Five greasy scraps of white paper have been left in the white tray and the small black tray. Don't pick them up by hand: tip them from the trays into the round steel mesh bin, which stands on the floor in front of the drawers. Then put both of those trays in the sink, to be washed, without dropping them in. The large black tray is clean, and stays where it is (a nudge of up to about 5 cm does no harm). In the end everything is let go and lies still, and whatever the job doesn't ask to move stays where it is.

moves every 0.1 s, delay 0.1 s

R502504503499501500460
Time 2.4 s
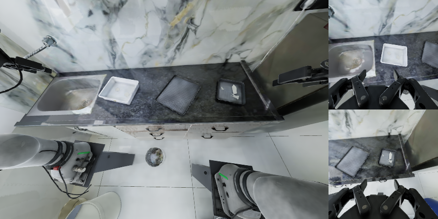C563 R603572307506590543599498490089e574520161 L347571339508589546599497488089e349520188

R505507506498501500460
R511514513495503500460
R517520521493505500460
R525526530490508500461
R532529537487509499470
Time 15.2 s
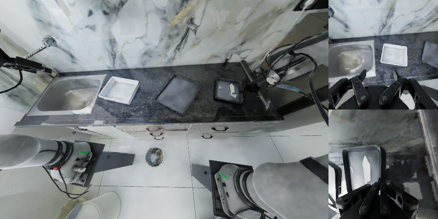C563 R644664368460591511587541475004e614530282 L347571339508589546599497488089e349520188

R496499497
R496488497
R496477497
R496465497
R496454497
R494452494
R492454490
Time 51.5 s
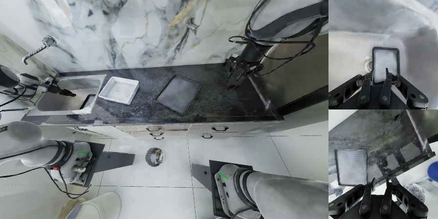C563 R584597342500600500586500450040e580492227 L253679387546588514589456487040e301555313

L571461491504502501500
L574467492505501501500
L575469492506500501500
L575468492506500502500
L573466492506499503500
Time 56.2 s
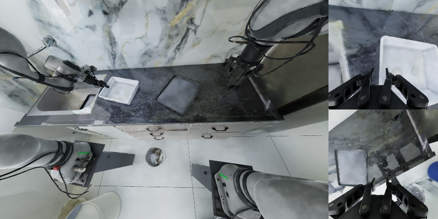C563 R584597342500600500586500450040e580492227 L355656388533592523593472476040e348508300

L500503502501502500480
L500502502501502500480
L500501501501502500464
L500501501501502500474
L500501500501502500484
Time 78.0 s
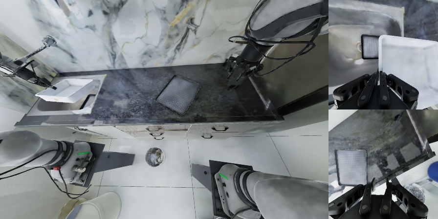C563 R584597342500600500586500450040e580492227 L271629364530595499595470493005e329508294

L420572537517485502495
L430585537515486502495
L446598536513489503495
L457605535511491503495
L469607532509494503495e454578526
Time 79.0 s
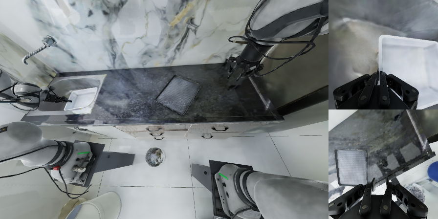C563 R584597342500600500586500450040e580492227 L242689372523592531595472512005e302545310

L489525522504500501495
L490515520504500501495
L492509518503500501495
L493506516503501501495
L495506515
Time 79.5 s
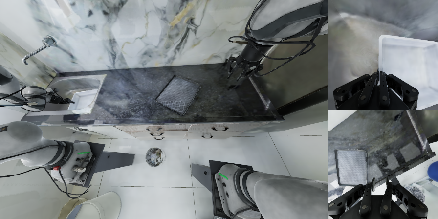C563 R584597342500600500586500450040e580492227 L240695374522592532596473512005e300552312

L495507514
L496507512
L496506509
L496503506
L498501503
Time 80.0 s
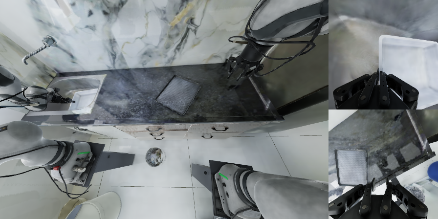C563 R584597342500600500586500450040e580492227 L239697377522591534596473511005e299555312

hold
L501498499
L501498499
L502498498
L502498498
L502498498
L502498498
L502498498
L502498498
L502498498
L502498498
L502498498
L502498498
L501498499
L501498499
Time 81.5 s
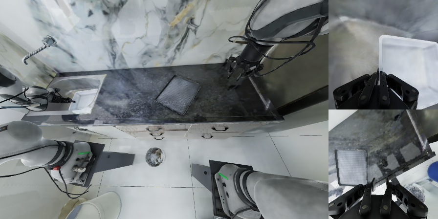C563 R584597342500600500586500450040e580492227 L239697378522591534596473510005e299556312

L501498499
hold
hold
hold
hold
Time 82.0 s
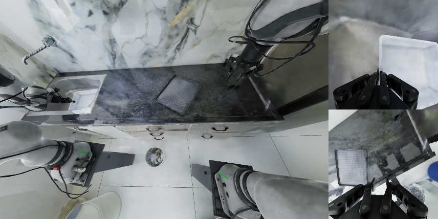C563 R584597342500600500586500450040e580492227 L239697377522591534596473510005e299555312

hold
L500503501
L500504501
L500506501
L499508501
L499509500
L498510500
L497510501
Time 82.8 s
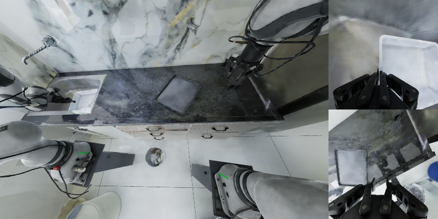C563 R584597342500600500586500450040e580492227 L240697377522591534596473510005e299555312

L497511501
L496510501500499500514
L496510501500499500508
L496509501500499500520
L496508501500499500511
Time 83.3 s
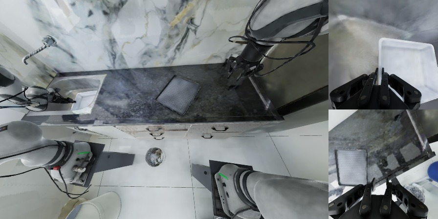C563 R584597342500600500586500450040e580492227 L240697377522591534596473510016e299555312

L495507501500499500510
L495505501
L493497500
L493490498
L491473495
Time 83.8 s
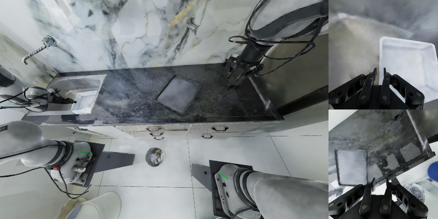C563 R584597342500600500586500450040e580492227 L239698376522591534596473511027e299555311

L491456491
L496435489502500499527
L504420486504500497527
L515413480507500495523
L524411475510500494513
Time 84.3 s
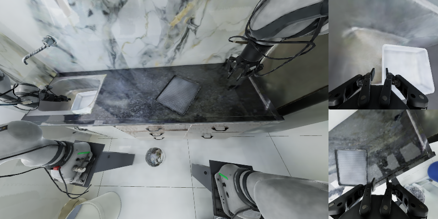C563 R584597342500600500586500450040e580492227 L234683377521590538596473511044e300546308

L530413469509500493500
L534414467507500493500
L534420468501501496500
L533425469496502499500
L530438471491502502500
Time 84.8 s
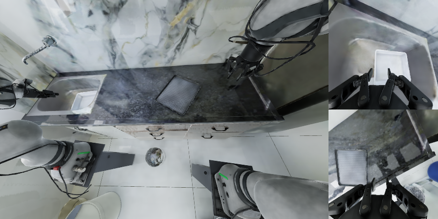C563 R584597342500600500586500450040e580492227 L239655370525585546594468509053e305524297

L527450474488501503500
L522464479489500503500
L517475482491500502500
L511486485494499501500
L507493487495499501500
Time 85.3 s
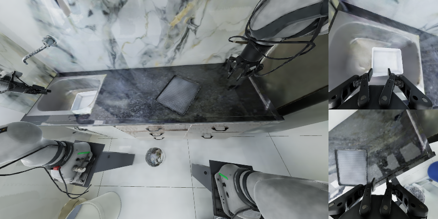C563 R584597342500600500586500450040e580492227 L245639365523590537596472508053e315511291

L505496489496498500500
L504497491497498500500
L503496493497499501500
L503495493497499501500
L503495495
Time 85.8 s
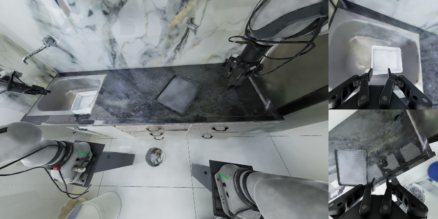C563 R584597342500600500586500450040e580492227 L246639363523591535596472509053e316510290

L502495497
L501497498
hold
hold
L499502500
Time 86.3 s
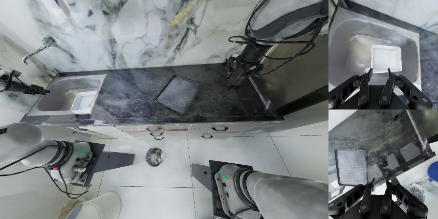C563 R584597342500600500586500450040e580492227 L247637362522591534596473511053e318509289

L499502501
L499501501
L499501501
L499501501
hold
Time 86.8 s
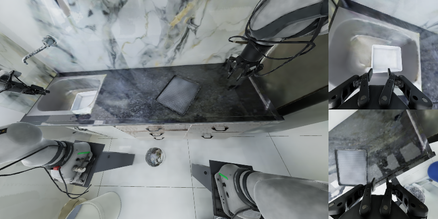C563 R584597342500600500586500450040e580492227 L247637362522592534596473511053e318509289

hold
hold
hold
hold
hold
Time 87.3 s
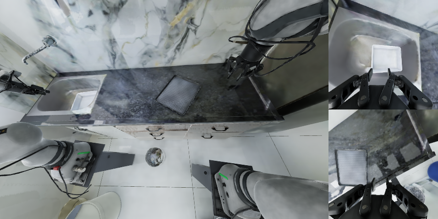C563 R584597342500600500586500450040e580492227 L247637362522592534596473511053e318509289

hold
hold
hold
hold
hold
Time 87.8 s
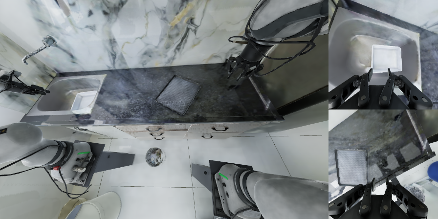C563 R584597342500600500586500450040e580492227 L247637362522592534596473511053e318509289

done
